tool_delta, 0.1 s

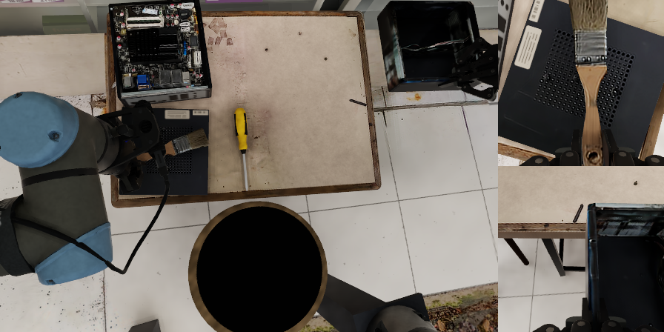R 504 657 278, -57 82 -4, -7 0 100, 7. L -126 665 101, 16 99 5, 34 -1 -94, 22. Camera 730, 13 98 13, 99 -13 0

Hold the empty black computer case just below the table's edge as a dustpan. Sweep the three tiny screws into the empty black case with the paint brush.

R493501509500500500493 L500500500500500500479
